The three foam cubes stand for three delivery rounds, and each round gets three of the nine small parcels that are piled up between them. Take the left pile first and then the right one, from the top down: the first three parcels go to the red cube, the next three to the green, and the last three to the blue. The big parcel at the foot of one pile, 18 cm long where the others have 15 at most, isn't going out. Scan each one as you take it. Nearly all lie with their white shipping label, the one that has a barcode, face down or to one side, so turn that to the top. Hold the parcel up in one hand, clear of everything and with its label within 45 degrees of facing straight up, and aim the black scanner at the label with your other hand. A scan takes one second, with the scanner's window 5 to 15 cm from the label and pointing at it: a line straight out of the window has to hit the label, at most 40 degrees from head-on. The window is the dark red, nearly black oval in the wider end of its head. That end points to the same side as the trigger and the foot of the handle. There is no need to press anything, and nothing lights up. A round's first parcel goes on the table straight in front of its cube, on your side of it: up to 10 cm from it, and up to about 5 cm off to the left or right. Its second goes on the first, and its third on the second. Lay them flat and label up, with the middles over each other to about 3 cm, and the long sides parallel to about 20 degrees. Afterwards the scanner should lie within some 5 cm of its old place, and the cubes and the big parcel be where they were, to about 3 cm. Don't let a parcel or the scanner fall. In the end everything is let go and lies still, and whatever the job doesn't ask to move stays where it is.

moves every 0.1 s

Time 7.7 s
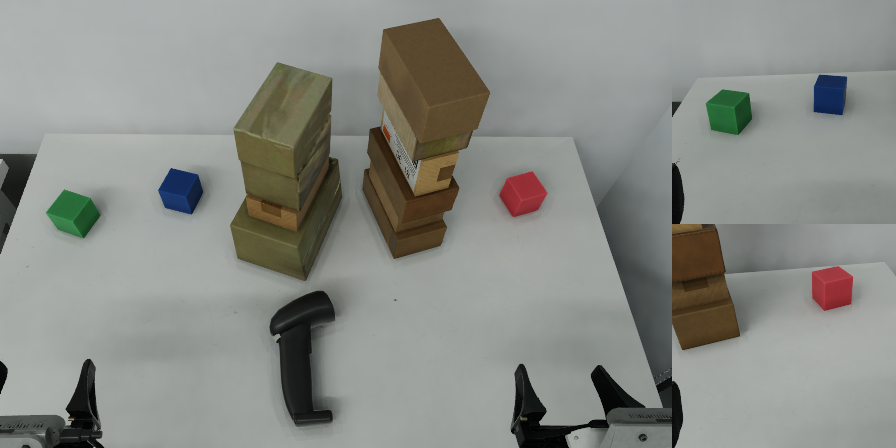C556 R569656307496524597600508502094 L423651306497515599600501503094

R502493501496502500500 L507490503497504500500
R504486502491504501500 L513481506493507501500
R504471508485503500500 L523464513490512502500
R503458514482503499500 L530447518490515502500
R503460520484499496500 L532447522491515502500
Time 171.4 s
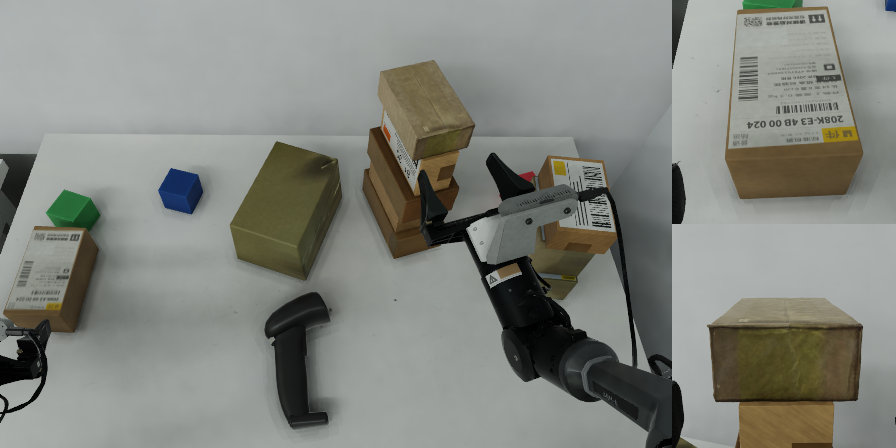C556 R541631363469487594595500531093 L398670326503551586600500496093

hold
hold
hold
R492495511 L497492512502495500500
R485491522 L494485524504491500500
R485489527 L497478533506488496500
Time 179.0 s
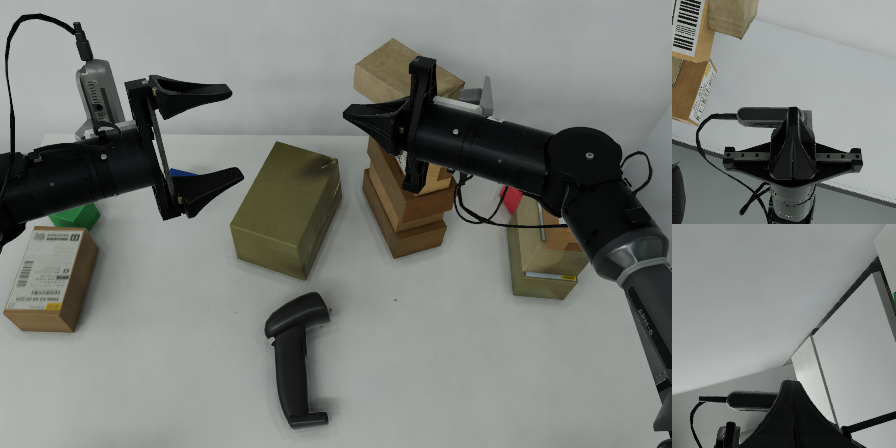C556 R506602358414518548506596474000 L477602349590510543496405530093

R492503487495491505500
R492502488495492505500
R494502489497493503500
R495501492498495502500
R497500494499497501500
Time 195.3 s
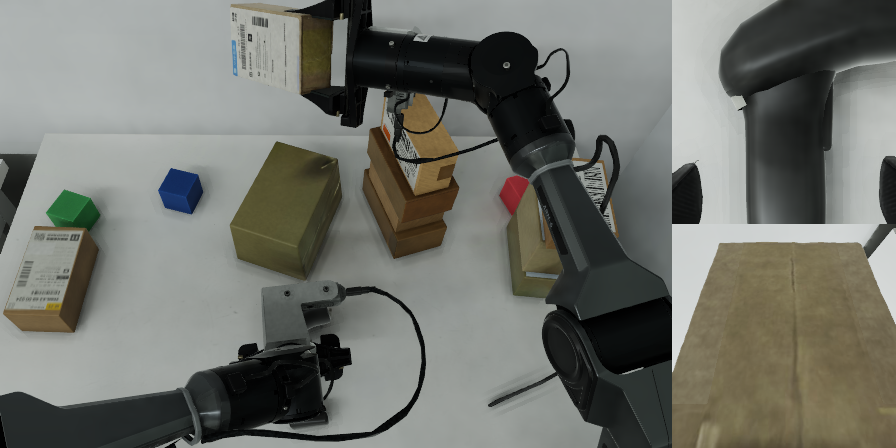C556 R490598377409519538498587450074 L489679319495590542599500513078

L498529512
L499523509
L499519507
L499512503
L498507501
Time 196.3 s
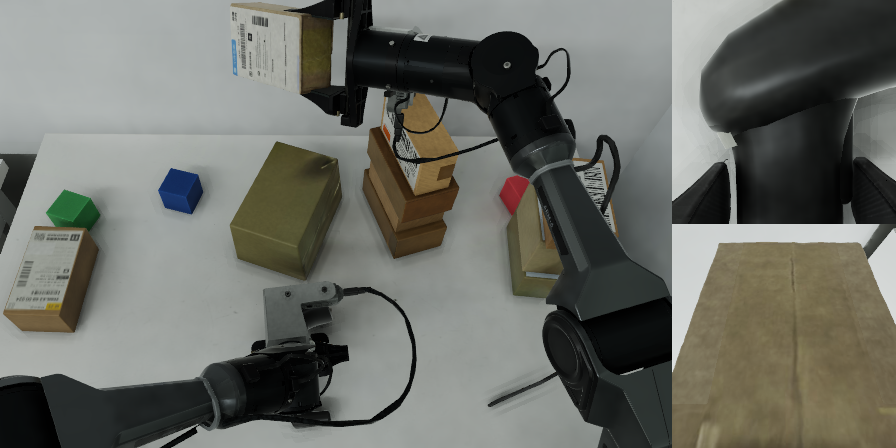C556 R490597377409519538498587450074 L489687323495590543599499514054

L498502499499500500460
L499491499
L500479498500501499490
L499466499501502500490
L498453501
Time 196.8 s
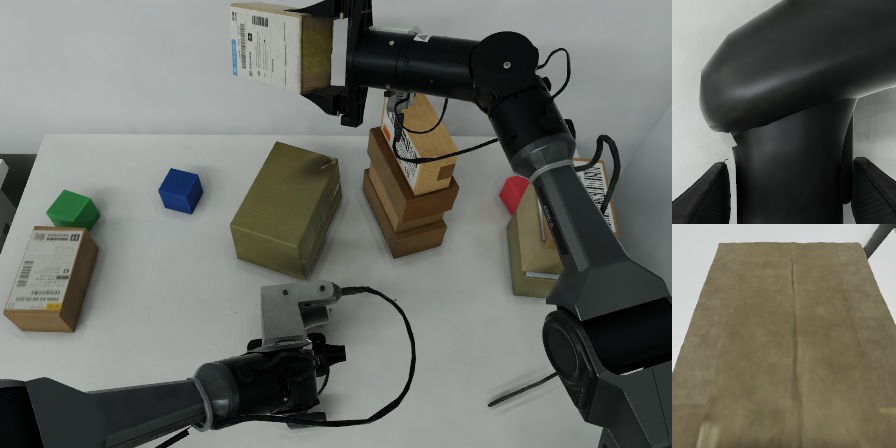C556 R490597377409519538498587450074 L488685322494590542599500513054

L500455503502502499490
L495455506505505501490
L489455509508507504490
L484451513510509506490
L489460512509507504490
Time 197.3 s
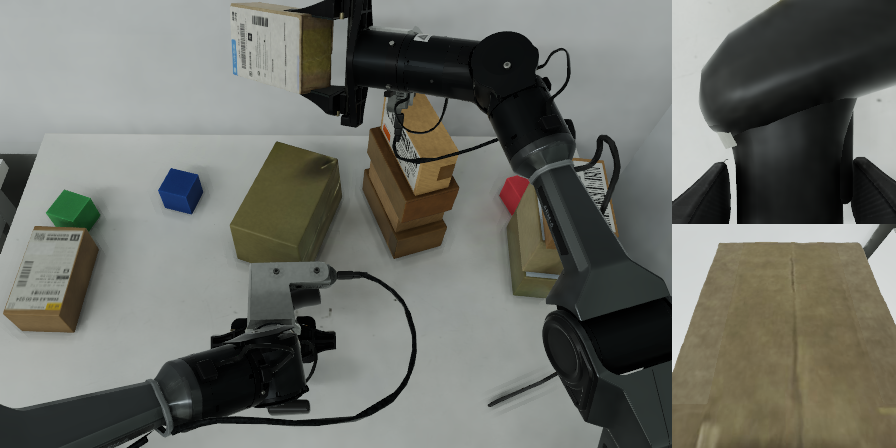C556 R490597377409519538498587450074 L484669324493588548600506505054

R503501500497501501490 L487460514510507505490
R507503499495501502490 L483459515511507507490
R510503500493502504490 L478454518512508509490
R509502501494502503490 L484463515510506506490
R511504501492502504490 L483465517510506507490
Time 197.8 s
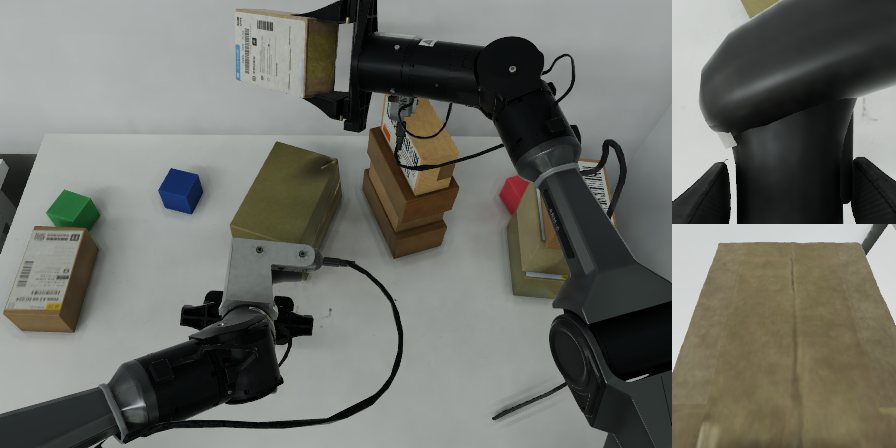C556 R491598376409519537495584446074 L476657328489582557599515498054

R513505500490503505490 L480464520511506508490
R515507499488503507490 L474460524512506511490
R512505500491502505490 L480467520510505508490
R509506499490501506490 L479467520510504509490
R507508498488500506490 L477465523510504511490
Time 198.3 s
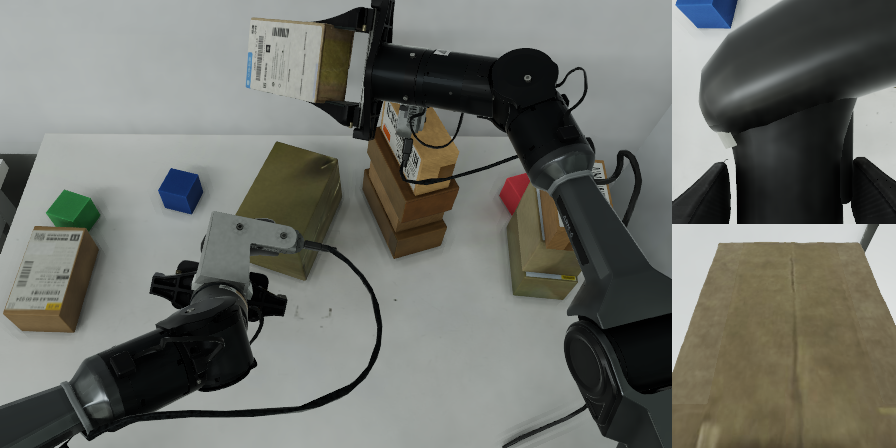C556 R495600375409518538488576436074 L468649334484575565596526494054

R506510495486500507490 L472462526511504513490
R504508496489499506490 L479467522510504510490
R500509493489497506490 L479466522510504510490
R496510492487496506490 L476463524510504512490
R493512489485495507490 L472460527511504514490
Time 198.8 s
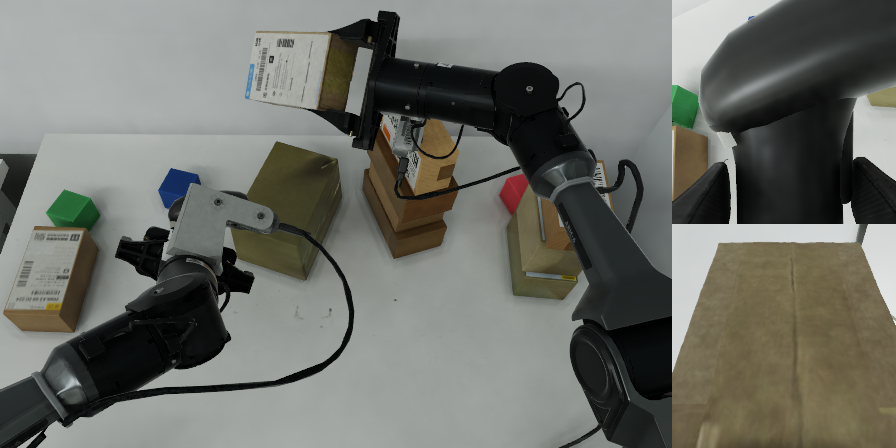C556 R495603374408516537482565426074 L457641341475567570591542492054

R494509490488495506490 L480465522510503511490
R490510489488494506490 L481462521509504511490
R486511488487493506490 L478458522509504513490
R483513487485492507490 L475452524510505515490
R486513489488492505490 L481459519509504511490
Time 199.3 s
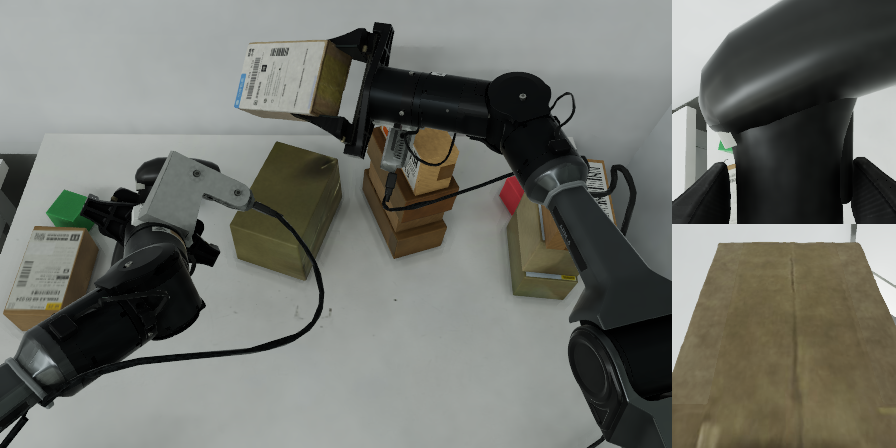C556 R494605373407513535478555419074 L449633347469559574583555491054

R483516491487492505490 L482457518509504511490
R479519493485492505490 L482452519509505513490
R477521494483492506490 L480446521510506515490
R482517495487493504490 L486453517509506511490
R479515496487493504490 L488451516509507511490
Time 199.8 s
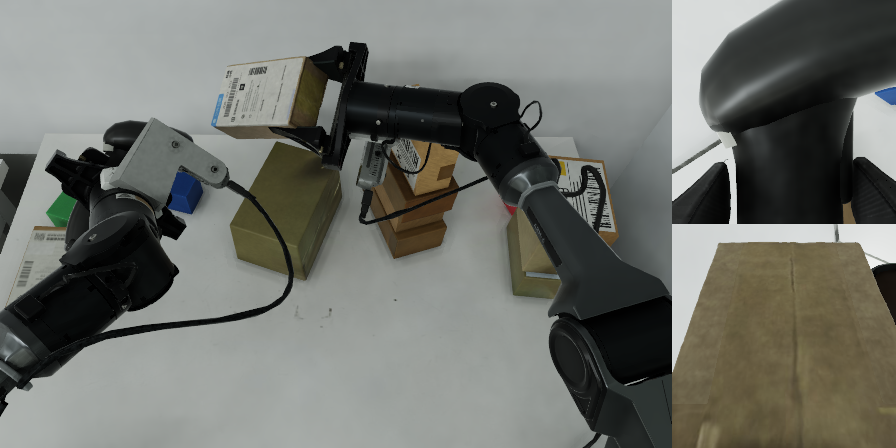C556 R487610372405513529478541411074 L440623353463551577573568490054

R475515496487493505490 L489448516509507511490
R474516497486493505490 L490445516509508512490
R477516497487494504490 L491447515509507511490
R485511497491495503490 L496458511509506507490
R486509496492495503490 L497462509509505506490
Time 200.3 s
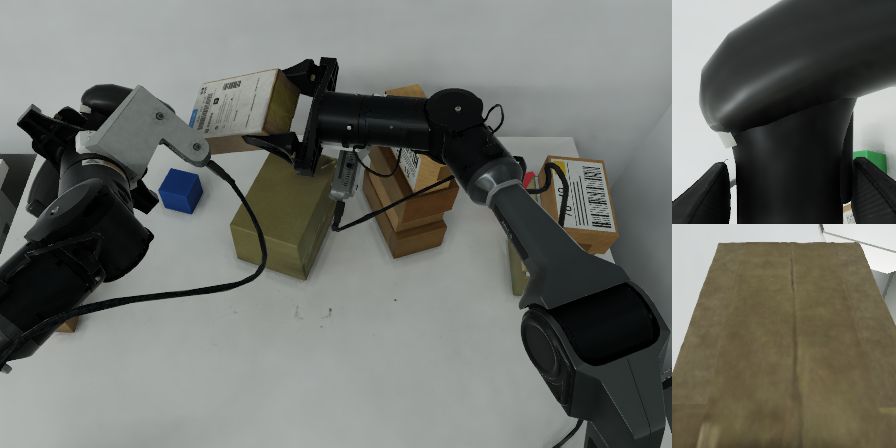C556 R479615372404513524480528406074 L436612357462545581562577486054

R487507496493496503490 L497464509508505506490
R487507496492496503490 L497462509509505506490
R488507495493495502490 L498462508509505505490
R489507494493495502490 L499465507509505504490
R490506494494495502490 L499465507509504504490
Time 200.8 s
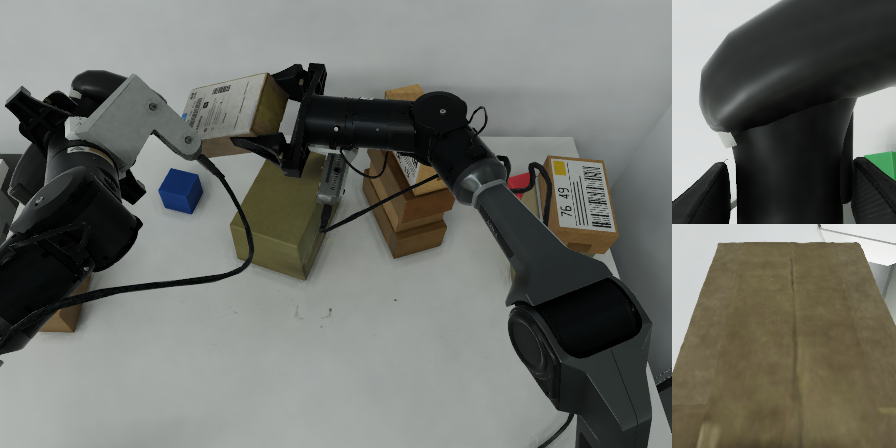C556 R475618373404513523480522404074 L434608358461542582557581485054

R490506494494495502490 L499465507509504504490
R490506494494495502490 L499465507509504504490
R491504494495495502490 L500467506508504504490
R494503494496496502490 L501470506508504503490
R496501494497496502490 L502472505508504502490
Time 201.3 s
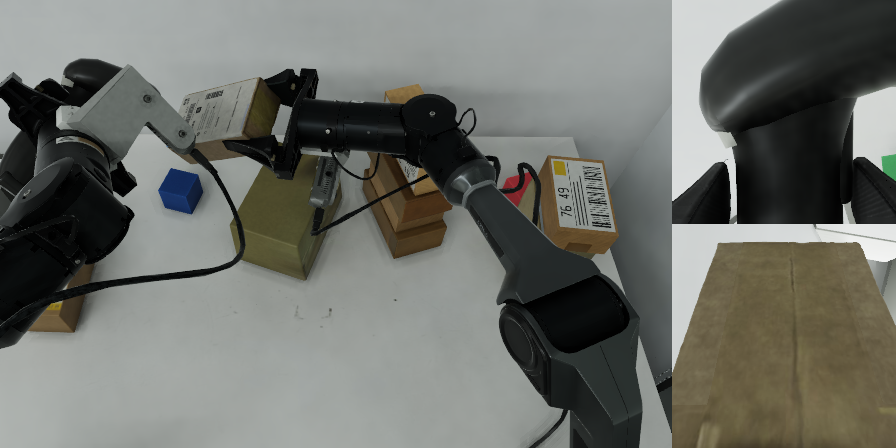C556 R473620373403513522480518404074 L432604359461540583554583485054

R497501493497496502490 L503475505508503501490
R497501493497496501490 L503475505508503500490
R497502493498496501490 L504475505508503500490
R497502493498496501490 L504475505508503500490
R497501494498496501490 L503479504507503501490
